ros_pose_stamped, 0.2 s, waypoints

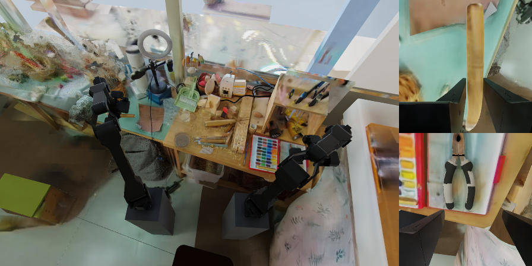R 187 -455 171, 0 1 -100, -2 -100 -1, 69. L 436 440 106, 21 -1 -98, -98 0 -21, 16. Camera -196 -16 1039, 50 3 -86, 6 -100 0
right_pose: {position: {x: 0.1873, y: -0.4554, z: 0.1715}, orientation: {x: -1.000, y: 0.012, z: -0.002, w: 0.005}}
right_gripper: {position: 0.0686}
left_pose: {position: {x: 0.4360, y: 0.4404, z: 0.1064}, orientation: {x: -0.703, y: 0.704, z: -0.077, w: 0.071}}
left_gripper: {position: 0.0159}

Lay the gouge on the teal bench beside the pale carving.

right_pose: {position: {x: 0.1872, y: -0.4554, z: 0.1715}, orientation: {x: -1.000, y: 0.013, z: -0.001, w: 0.005}}
right_gripper: {position: 0.0691}
left_pose: {position: {x: 0.4330, y: 0.4497, z: 0.1054}, orientation: {x: -0.703, y: 0.703, z: -0.076, w: 0.071}}
left_gripper: {position: 0.0000}
